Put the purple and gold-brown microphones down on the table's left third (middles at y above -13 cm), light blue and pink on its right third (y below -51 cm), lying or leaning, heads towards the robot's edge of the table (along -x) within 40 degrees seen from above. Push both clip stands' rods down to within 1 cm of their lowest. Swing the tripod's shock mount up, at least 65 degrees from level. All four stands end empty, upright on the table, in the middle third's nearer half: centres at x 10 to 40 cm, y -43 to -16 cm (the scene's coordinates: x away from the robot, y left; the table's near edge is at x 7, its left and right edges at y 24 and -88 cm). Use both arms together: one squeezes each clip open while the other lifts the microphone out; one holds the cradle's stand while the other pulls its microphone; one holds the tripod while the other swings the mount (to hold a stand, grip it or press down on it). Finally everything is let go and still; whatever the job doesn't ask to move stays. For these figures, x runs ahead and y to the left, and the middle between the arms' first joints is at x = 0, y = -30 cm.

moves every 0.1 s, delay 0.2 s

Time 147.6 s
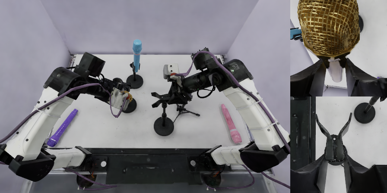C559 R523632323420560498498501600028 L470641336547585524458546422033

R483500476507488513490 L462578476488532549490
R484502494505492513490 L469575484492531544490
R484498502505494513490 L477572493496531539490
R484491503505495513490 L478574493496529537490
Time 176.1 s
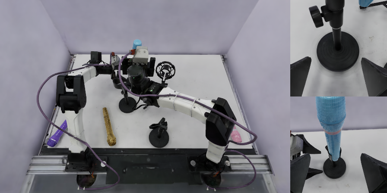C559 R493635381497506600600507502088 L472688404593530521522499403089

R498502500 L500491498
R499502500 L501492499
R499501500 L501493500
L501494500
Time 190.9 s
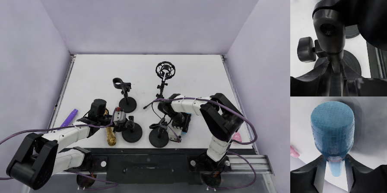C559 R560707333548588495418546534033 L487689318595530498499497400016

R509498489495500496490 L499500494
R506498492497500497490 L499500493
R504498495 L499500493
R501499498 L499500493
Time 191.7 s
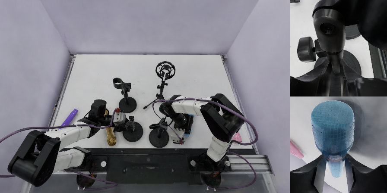C559 R563707330551585491420552530033 L487690318596528498498500400016

R499500502 L499500494
R499500502 L500500496
R499500502 L500500497
R499500502 L501500498
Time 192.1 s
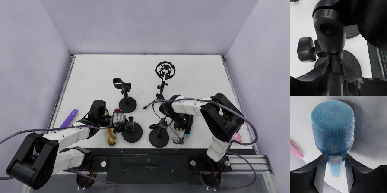C559 R564707329551585491420552530033 L486690317596529498498499400016

R499500502
R499500502
R499500502501501501519 L501500499499500500531
R499500502501501501519 L500500499499500500531
R498500502501500501518 L500500500499500500528
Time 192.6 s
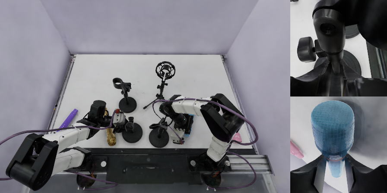C559 R564707329551585491420551530033 L487690317596529498498499400016

R498500501 L501498504
R498500501 L501497505504500499500
R499500501 L501496505504500499500
L501496505504500499500
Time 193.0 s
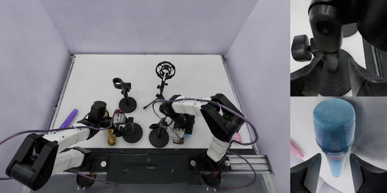C559 R563706330551585491420551531051 L486691315595530496498495400045

R498489498499500500506 L496492503504501498508
R497477495498501500506 L492487500504503497508
R494462492497501500521 L485485498503503497519
R494451490496502499517 L479483497502503496514
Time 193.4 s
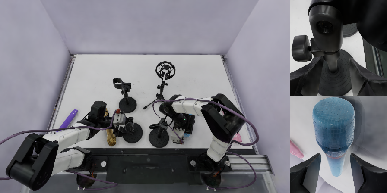C559 R563706330551586492419550531054 L486691315595530496498495400049

R494448489495501498526 L477488497499503497523
R496449488495500497515 L477494494495503498514
R500461491495499495515 L480495493495503498520
R502472493496499495505 L482493493496502498511
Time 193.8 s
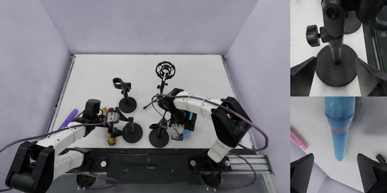C559 R559693331547588493418546534081 L480687317596528498499498400073

R505489496496499495500 L486492495498502498511
R505501499497499495500 L490491497499501498500
R504504500498499496500 L496495496501502499500
R504504500498499496500 L499498494502503499500
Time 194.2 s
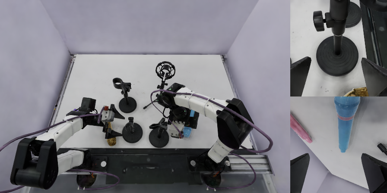C559 R558685331548588493418547533091 L474686318596529498499496400090

R504504500498499496500 L501497495502502499500
R504504500498499496500 L501497496
R503504500498499496500 L501497497
R503504500498499496500 L500497497
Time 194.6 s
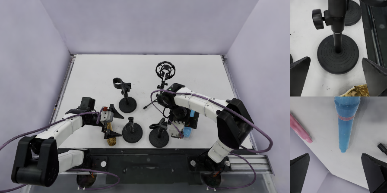C559 R558685331548588493418547533091 L474686318595530498498498400091

R503502499498499497500 L500498497
R503500499 L500498497
R502499499 L500498497
R502499499 L501498497
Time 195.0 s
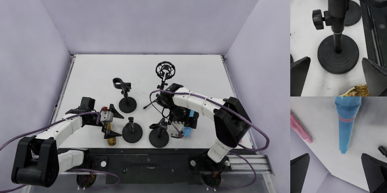C559 R559687331550586492419550532091 L474686318595530498498499400091

R502499498 L501498497
R502499498 L501498498
R501499498
hold
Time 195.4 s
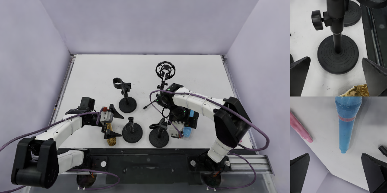C559 R559687331550586492419550532091 L474686318595530498498499400091

hold
hold
hold
hold
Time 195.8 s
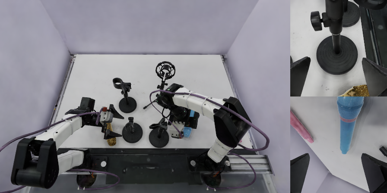C559 R559686331551586491420551532091 L474686317596529497498499400091

hold
hold
hold
hold
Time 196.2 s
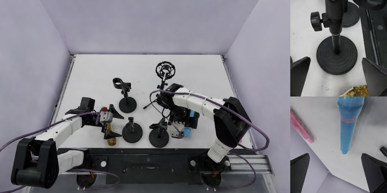C559 R559686331551586491420551532091 L474686317596529497498499400091

hold
hold
hold
hold
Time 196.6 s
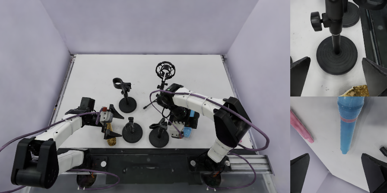C559 R559686331551586491420551532091 L474686317596529497498499400091

hold
hold
hold
hold
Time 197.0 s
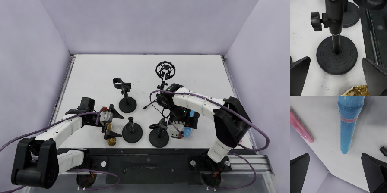C559 R559686331551586491420551531091 L474686317596529497498499400091

done
